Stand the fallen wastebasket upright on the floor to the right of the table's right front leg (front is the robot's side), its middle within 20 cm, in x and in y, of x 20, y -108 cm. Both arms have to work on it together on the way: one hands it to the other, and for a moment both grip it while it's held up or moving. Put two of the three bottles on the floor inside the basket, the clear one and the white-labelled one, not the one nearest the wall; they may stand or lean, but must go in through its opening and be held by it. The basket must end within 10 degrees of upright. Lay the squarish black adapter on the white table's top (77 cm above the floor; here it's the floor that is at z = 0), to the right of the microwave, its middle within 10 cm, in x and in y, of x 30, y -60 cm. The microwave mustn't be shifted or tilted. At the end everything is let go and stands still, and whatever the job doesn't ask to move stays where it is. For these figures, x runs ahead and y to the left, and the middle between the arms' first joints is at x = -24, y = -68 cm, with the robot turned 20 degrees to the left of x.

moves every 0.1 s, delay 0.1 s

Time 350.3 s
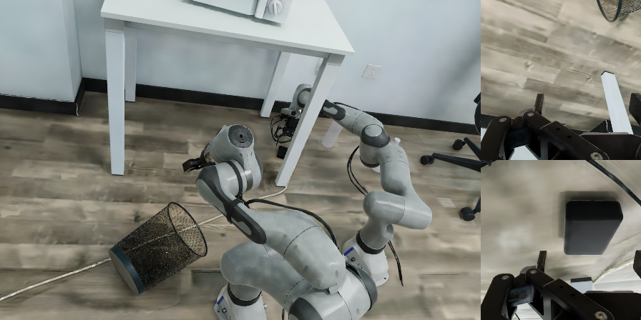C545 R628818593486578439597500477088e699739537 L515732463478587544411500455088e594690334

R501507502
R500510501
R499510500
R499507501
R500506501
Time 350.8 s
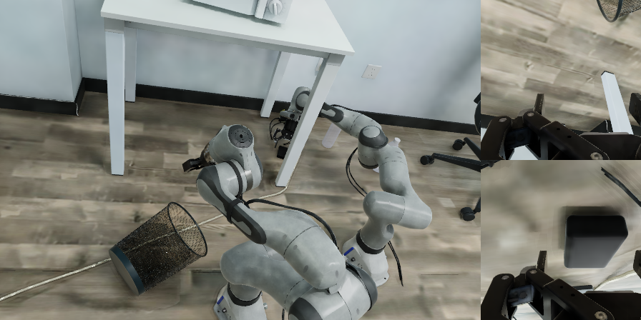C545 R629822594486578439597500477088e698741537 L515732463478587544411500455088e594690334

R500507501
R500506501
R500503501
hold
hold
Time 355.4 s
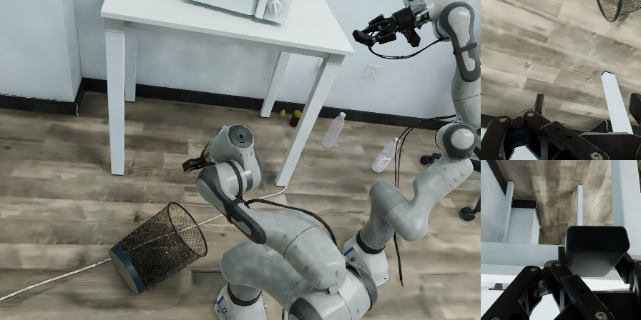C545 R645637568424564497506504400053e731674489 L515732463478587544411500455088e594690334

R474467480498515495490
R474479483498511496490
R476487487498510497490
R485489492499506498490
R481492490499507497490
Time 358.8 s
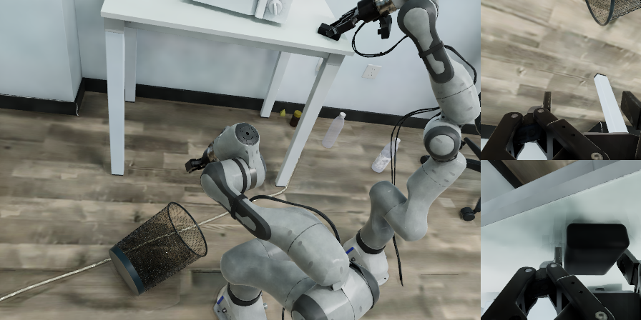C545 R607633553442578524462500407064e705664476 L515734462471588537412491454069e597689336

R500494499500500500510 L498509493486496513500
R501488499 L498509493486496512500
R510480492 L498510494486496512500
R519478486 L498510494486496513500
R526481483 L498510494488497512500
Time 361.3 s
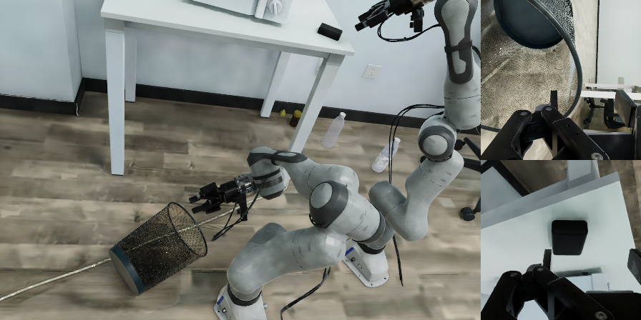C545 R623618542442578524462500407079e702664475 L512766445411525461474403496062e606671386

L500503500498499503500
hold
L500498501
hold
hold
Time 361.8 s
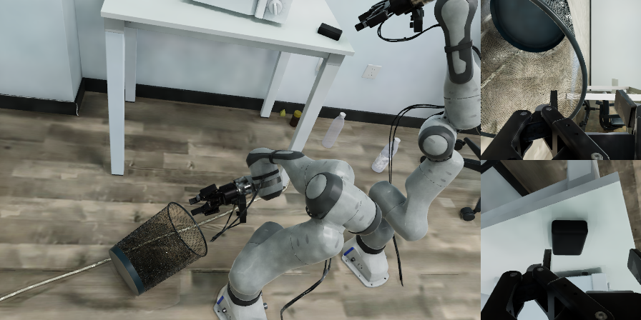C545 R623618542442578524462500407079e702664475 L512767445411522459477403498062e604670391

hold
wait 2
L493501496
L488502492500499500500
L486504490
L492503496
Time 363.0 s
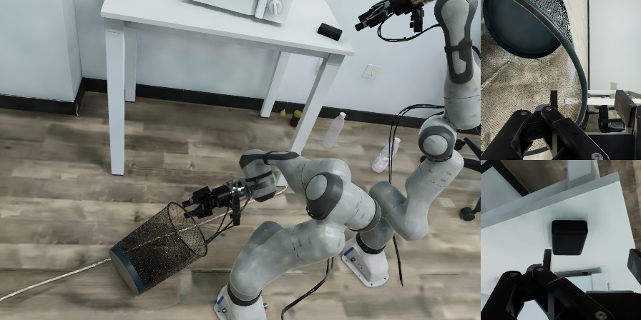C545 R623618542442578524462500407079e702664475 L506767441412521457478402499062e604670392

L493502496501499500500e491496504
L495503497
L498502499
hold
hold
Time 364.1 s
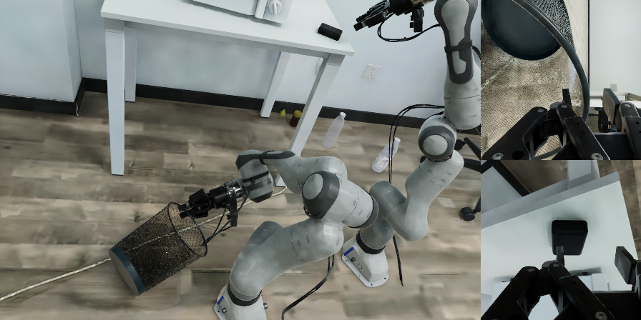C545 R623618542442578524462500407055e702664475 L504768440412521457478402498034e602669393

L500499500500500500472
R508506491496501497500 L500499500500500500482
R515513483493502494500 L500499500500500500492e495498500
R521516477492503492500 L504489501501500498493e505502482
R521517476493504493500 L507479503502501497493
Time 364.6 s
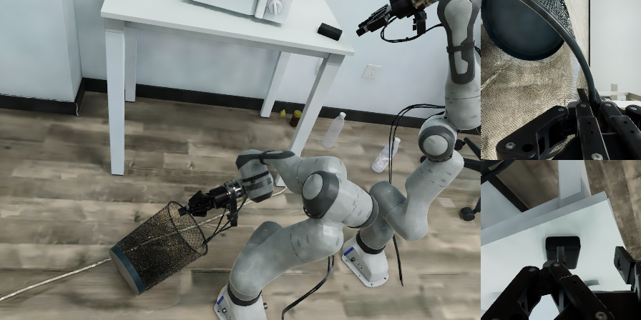C545 R626621537447583519461496408055e703663474 L504768440412522457477403498008e602669391

R518517479494504494500e524499493 L509475504502501497493
R516518481495504495500 L514475504504502494493
R515522482494504494500 L518477505506502490493
R513522480494504494500 L521472509507503490493
R514525482495505495500 L523474508507503491493
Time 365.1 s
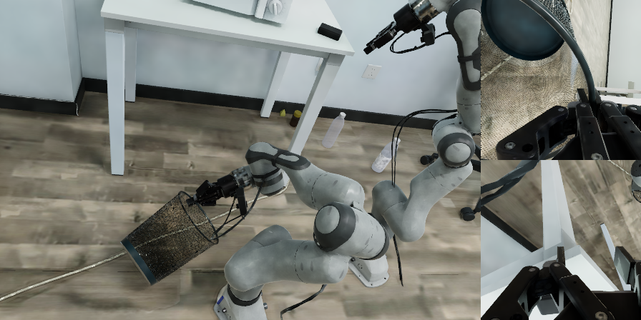C545 R635631526457590513454490412055e715664471 L511756443414535462466406490008e608674372

R511528482496506495500 L522480508507502489493
R509527484496505496500 L520481508506503489493
R507528487496506496500 L522482507506503490493
R506530487496506496500 L523485508507503490493e489506477
R505529486497506496500 L522486509506502490493e488504482
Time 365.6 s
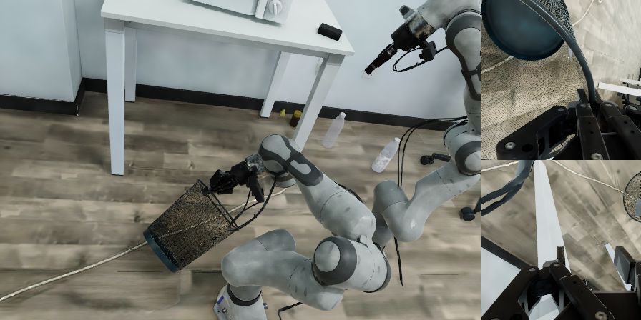C545 R640644517466594508444487418055e729666468 L522746448420554472449416481008e607681354

R504529488497506497500 L522487508506502490493
R502531488497506497500 L524490510507503490493
R500531489497506497500 L523491509507503490493
R500531489497506497500e515506488 L524494508506503490493
R499531488497507497500e513505487 L525495510507502489493
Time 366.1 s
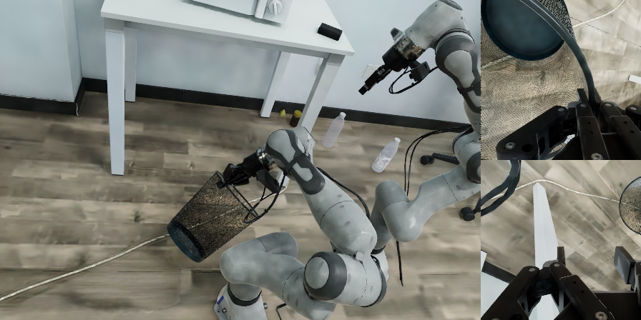C545 R642660510473596506435486425055e739670465 L534741453431570483434429474008e601683346

R498530489497506497500 L524495510507502490493
R497530489497506497500 L523495509507503490493
R498531489497507497500 L524497509507503489493
R497530489498506497500 L524496509507503490493
R496530489498506498500 L523496508506503490493
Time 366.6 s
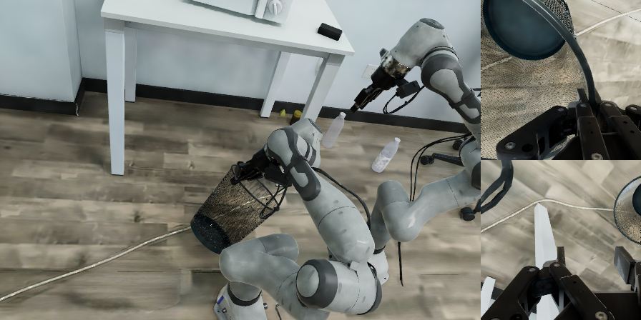C545 R640676503480598503426487434055e744672460 L547739458445583496421447469008e597685342

R496531490497506498500 L524497508507503489493
R496530490497506498500 L523496509507502490493
R495529490497506497500e503501489 L523496508507502490493
R495530489497506497500e502501488 L524497508508503489493
R495530491498506497500 L522497507508503489493
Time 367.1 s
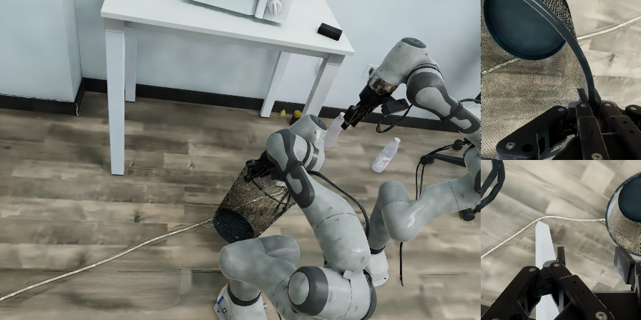C545 R638691498486599500419488443055e748674457 L558738463461592508412466467008e593686338

R495530491498506498500 L522497506507503490493
R497530490497506498500 L523498508507502489493
R497529491497506498500 L521497508507502490493
R496528492498505498500 L520497506507502490493
R496525492498504498500 L519497506507502491493
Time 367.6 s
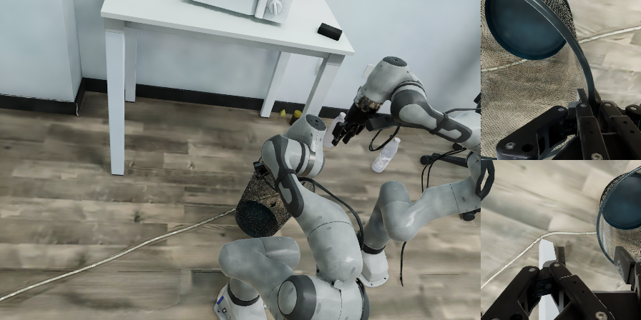C545 R636707493491600497412490453055e749675454 L569737466479596520406486468008e588689333

R497523493498504498500 L517497506506502492493
R498518496499503499500 L513497504505502493493
R499509498e500500493 L508497503504501495493
R499508498e500500494 L507498502503501496493
R500508498499501500500 L508498503503501497493
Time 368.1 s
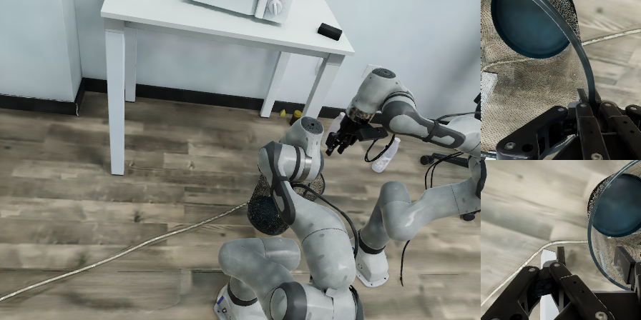C545 R635717490493600496410492457055e749675452 L576736468491596527405499470008e584691330

R499510499 L508497504503501496493
R499507499 L506497503503501497493
R500506499500501500500 L506498502503501497493
R500507499 L507498502503501497493
R500507499499501500500 L506498502503500496493
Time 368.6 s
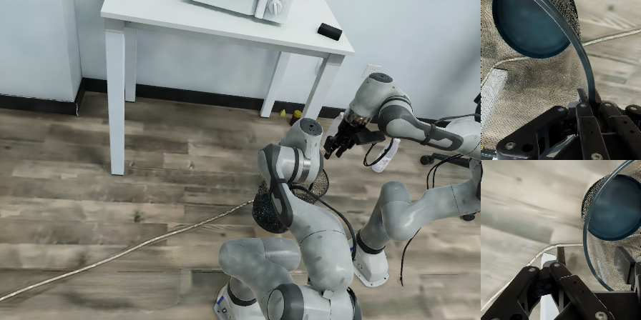C545 R635721489493600495409492458055e749675451 L579736469495595531404504471008e583691329

R500505500 L505498502502500497493
L503498501
L502498501
L502498501
L502498501
L502498501
L501498501
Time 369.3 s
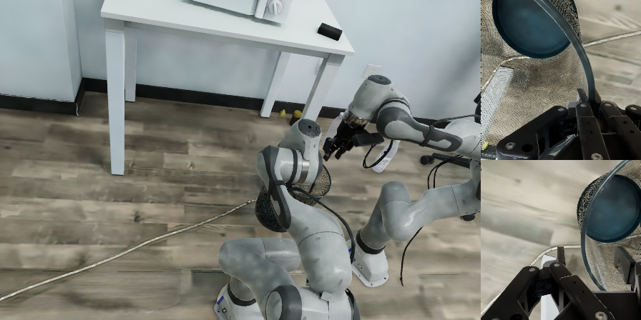C545 R635723489493600494409491459055e749676450 L580736469498595532405507471007e582692329

hold
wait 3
R499514499500500501500
R498525498500500502500
R498530498501500503500
R500515499
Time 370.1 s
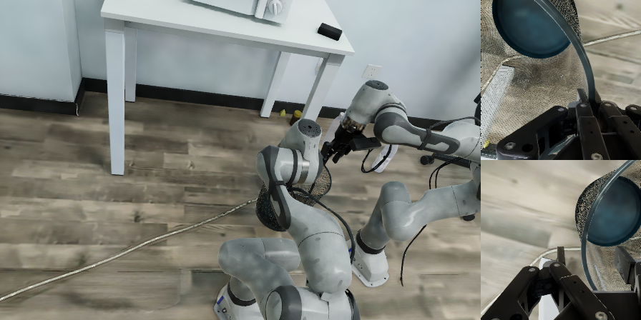C545 R634729488492599494409490459055e751677451 L580735469498595533405508471007e582692328

R501510500
R500511500500501501500
R499515500
R500512501
R500508500500500501500
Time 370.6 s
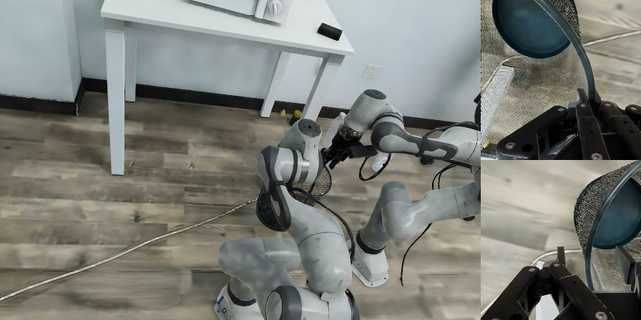C545 R634736487489599494409488459055e753679450 L580735469498595533405508471007e582692328

R500507501
R501508501
R501508501501500501500
R500508501
R501505501
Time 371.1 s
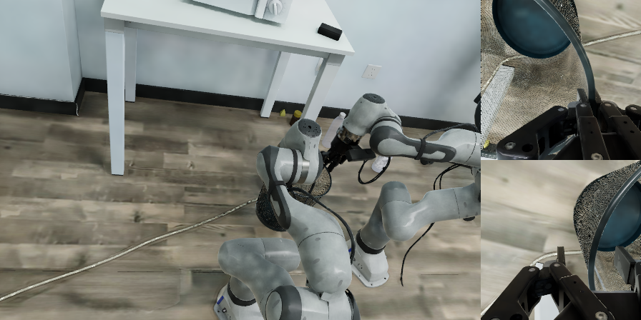C545 R633739487488599494410486459055e754679450 L580735469498595533405508471007e582692328

R501501501
hold
hold
hold
R501500501500500500460
R501500501500500500460
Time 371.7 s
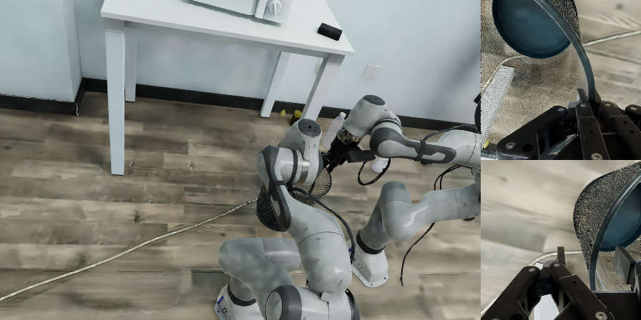C545 R633740487487599494410486459053e755680450 L580735469498595533405508471007e582692329

R500500501500500500460
R500501500500500500460
R500501500500500500468
R500500500500500500478
R500500500500500500488
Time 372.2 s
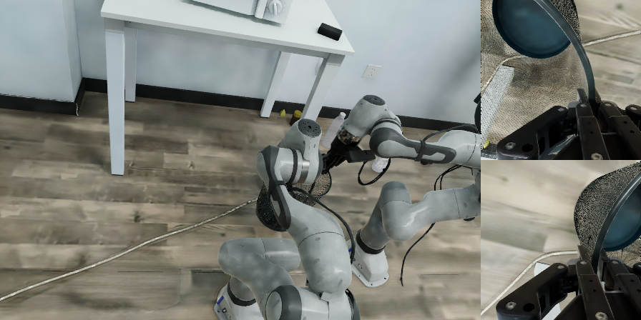C545 R634740487487599494410486459009e755680449 L580735469498595533405508471007e582692329

R501500501500500500494
R501500501500500500494
R501500501500500500494
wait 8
L499500499500500500540
L499500499500500500540
L499500499500500500540
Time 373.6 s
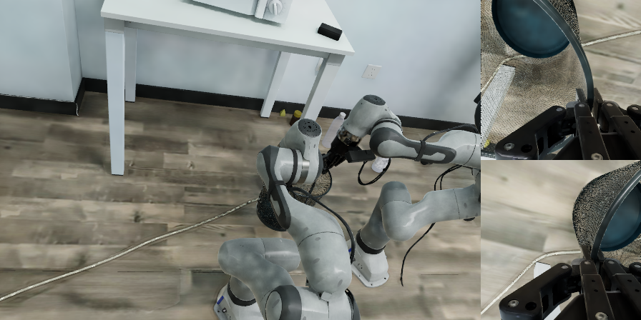C545 R634740488488599494410486459006e755680449 L580735469498594533405508471015e582692329

R496498497 L501501500500501500540
R496498497 L501487500500500500540
R498499498 L500474500500500500531
R510501503499502499494 L495464498499500500522
R522504507498504498494 L491466498499500500512
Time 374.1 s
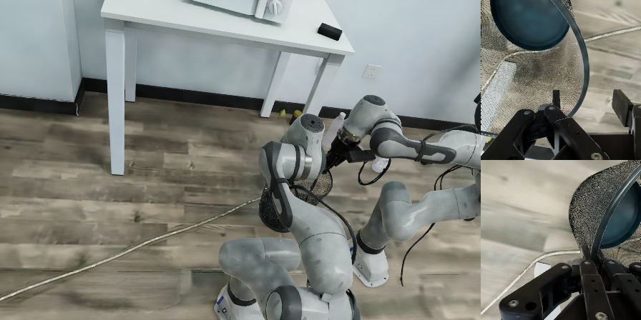C545 R634740488487599494409486460006e756681449 L580728469498594533404508472063e582692329

R528505509498504498494 L490471498
R529504510499505499494 L491477498
R531504511498506498494 L491482498
R535504513498507498494 L490484498
R525503508499504499494 L493489498
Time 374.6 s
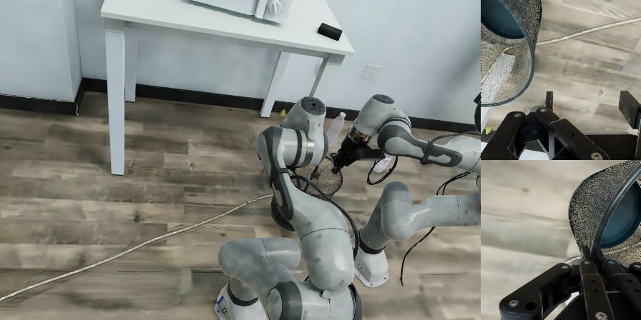C545 R649742492490599491405488470006e761687443 L575715468498594533405508471071e583689331

R524503508499504499494 L497495499
R528504510499507498494e504511479
R536503514499508498494e503514473
R525502509500505499494
R524503509500506499494
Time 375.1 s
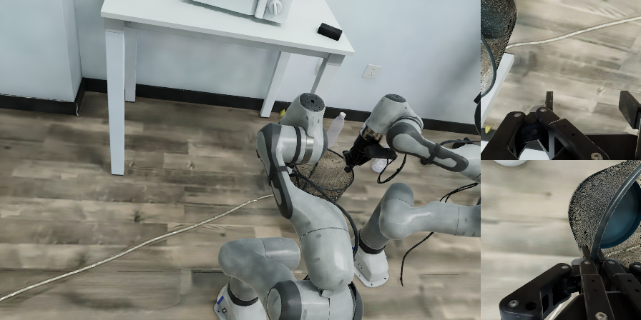C545 R664743498491599491402490481006e764693433 L573713467498594533405508471071e582689332

R526504512499508499494
R535504514499510499494
R525502509500506500494
R522504511501507500494
R525506515501510499494
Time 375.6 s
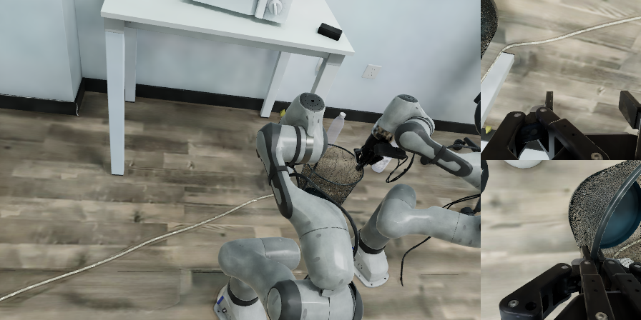C545 R677744503491599491401491496006e764698425 L573712467498594533404508472071e582688332

R533507519501511499494
R523505512500507500494
R521505512500507500494
R524507517501510499494
R531507522501512499494e486495485
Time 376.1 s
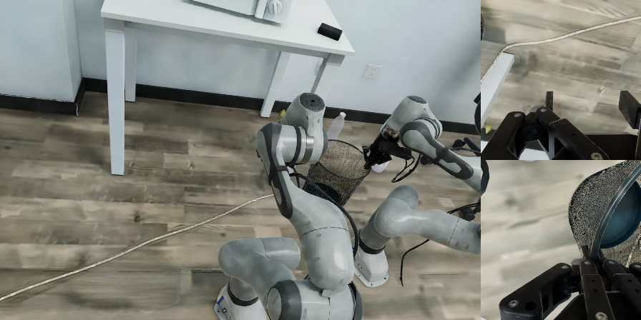C545 R690747511491599494401491513006e762700418 L573712467498594533404508472071e582688332

R521505514501507500494e488494488
R520505514501507499494
R523506518501510499494
R530508523501512499494
R521505516501508500494
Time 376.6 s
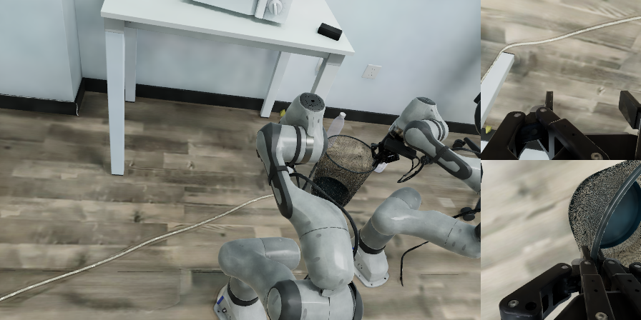C545 R703750520491600497405492532006e757698413 L573712467498594533404508472071e582688332

R519506514501508499494
R523508517501510499494
R530510523501511499494
R520506516500507500494
R518508514500508500494
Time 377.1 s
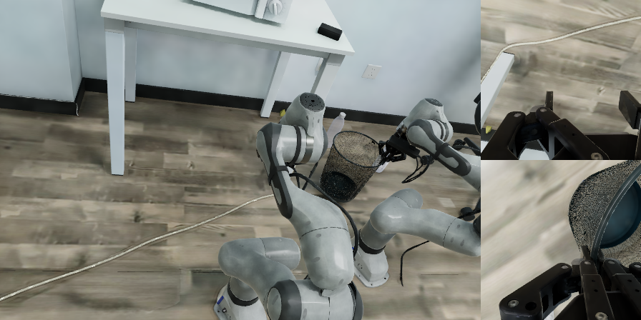C545 R715754528491600500412492548006e753694413 L573712467498594533404508472071e582688332

R521511516501509499494
R524514518502509499494
R519511514501507499494e490488505
R510505508500504500494e493491503
R507507505500502500494
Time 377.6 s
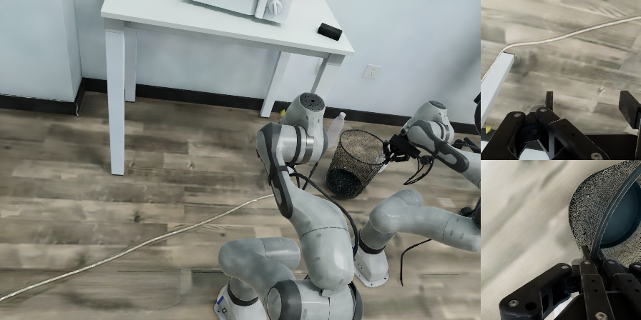C545 R725759535492600503420492560006e751690415 L573712467498594533404508472071e582688332

R504509504500502500494
R506511505
R505509504501502499494
R504507504
R504507502500501500494
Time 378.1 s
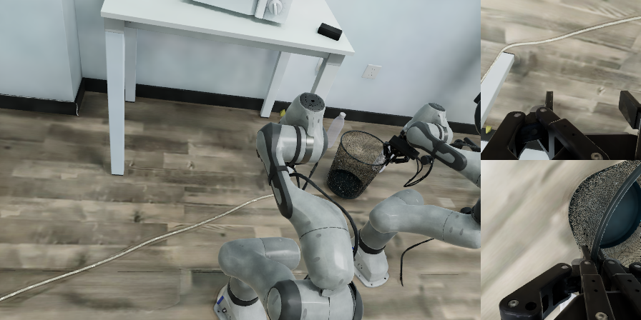C545 R727763537492600503423492563006e749688417 L573712467498594533404508472071e582688332

R504507502500501500494
R504506504
R503505503500501499494
R502504501
R501503500
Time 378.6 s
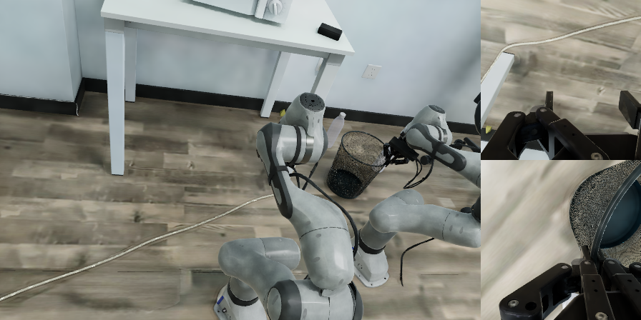C545 R729765538492600503424491565006e749687417 L573712467498594533404508472071e582688332

hold
hold
R500501500500500500540
R500501500500500500540
R500501500500500500540
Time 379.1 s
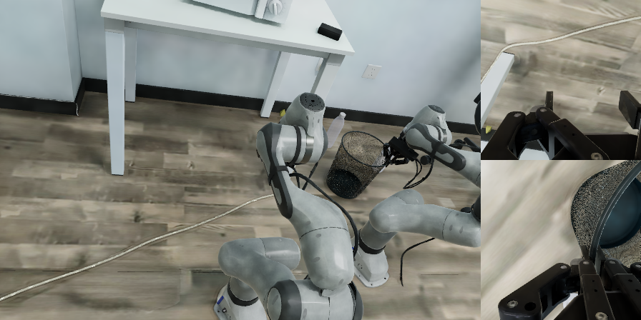C545 R729765539492600503424492565013e749687418 L573712467498594533404508472071e582688332

R500501500500500500540
R503487502500500500539
R505472505501500500530
R517464514502500500521
R527467522503500500512
